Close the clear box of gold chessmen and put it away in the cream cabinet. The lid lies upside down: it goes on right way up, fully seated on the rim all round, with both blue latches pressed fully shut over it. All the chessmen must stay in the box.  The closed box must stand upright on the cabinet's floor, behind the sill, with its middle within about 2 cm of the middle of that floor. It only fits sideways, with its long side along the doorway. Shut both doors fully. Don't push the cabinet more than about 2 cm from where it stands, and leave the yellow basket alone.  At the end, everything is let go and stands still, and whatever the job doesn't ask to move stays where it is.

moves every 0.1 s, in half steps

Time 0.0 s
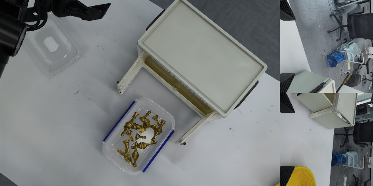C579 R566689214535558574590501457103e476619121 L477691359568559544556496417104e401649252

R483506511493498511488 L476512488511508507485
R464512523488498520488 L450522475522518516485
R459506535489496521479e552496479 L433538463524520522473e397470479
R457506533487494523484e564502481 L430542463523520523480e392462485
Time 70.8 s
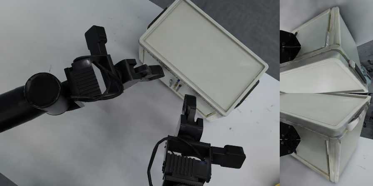C579 R536706287516567572487574434000e558624177 L517705304570568523564426522000e393648254

hold
hold
hold
R501490472500500500529 L472490497500500500529
R500478444500500500529 L445480492500500500529
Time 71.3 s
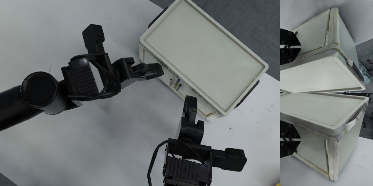C579 R537705284516567572486574434012e558623175 L514703304571567523563426522013e391647254

R497486451500500500524 L449488489501500502523
R494486454501498502538 L451492485500502503537
R495482451501498502532 L449488487498502501531
R498484448498500501523 L450488488498500501522
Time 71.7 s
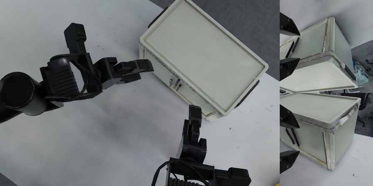C579 R536701274516567573486574434053e560619166 L504700303570567523563426522053e382643252

R496490472500500500509 L470496488498500501508
R497492477500500500531 L476498488498502501531
R497490477500500500530 L474494493500502500530
R499492476500500500523 L474494493501500502522
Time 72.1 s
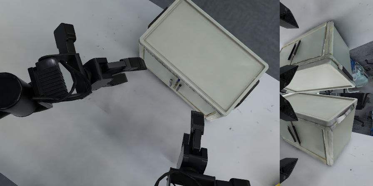C579 R536700269516567572486574434082e561617162 L499698303570567524563426522082e377641251

R497492480500498500509e497494477 L479498489498500501508
R496494482 L483498491
R496496485 L482498494
R497494487 L487498493
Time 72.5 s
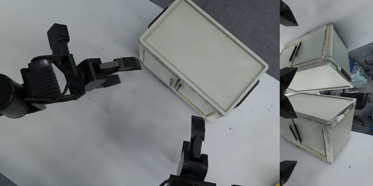C579 R536699266515567572486574434087e561616159 L496697302570567524563426522086e374639250

R497492487 L485498491
R497494487 L487498493
R498496491 L491500492
R499498496 L497502492
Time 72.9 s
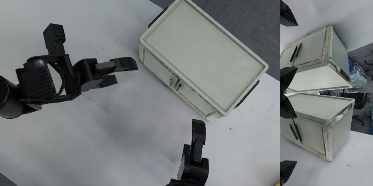C579 R536698264516567572486574434087e561615157 L494696302570567524563426522086e372638250

L498502494
L499502496
L499502496
L499502493
L499502496
hold
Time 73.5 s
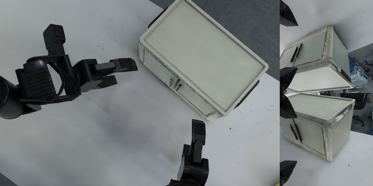C579 R536698264515567572487574434087e561615157 L494696301570567523564426522086e372637250

hold
hold
hold
hold
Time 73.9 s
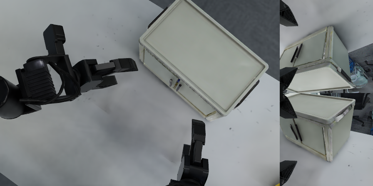C579 R536698264515567572487574434087e561615157 L494697301570567523564426522086e372637250

hold
hold
hold
hold
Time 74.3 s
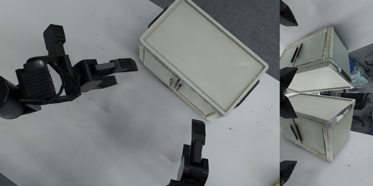C579 R536698264515567572487574434087e561615157 L494697301570567523564426522086e372637250

hold
hold
hold
hold
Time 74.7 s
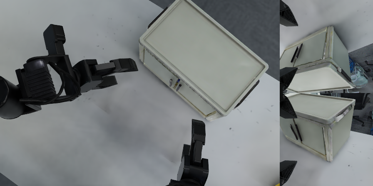C579 R536698264515567572487574434087e561615157 L494697301570567523564426522086e372637250

done
